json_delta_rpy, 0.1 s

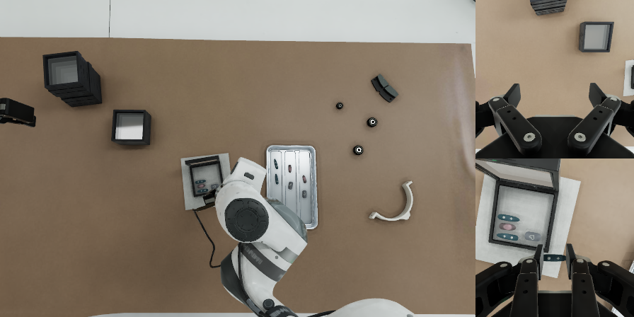R 475 12 65, 22 10 -97, 34 -94 -2, 28. L 581 421 315, 3 -1 -100, 0 -100 1, 88. Camera 427 7 886, 15 -3 -99, 0 -100 3

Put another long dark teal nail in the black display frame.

{"right": {"position": {"x": 1.2, "y": 3.6, "z": -1.6}, "rotation": {"roll": 0.0, "pitch": -0.1, "yaw": -1.3}, "grip": 0.00}}
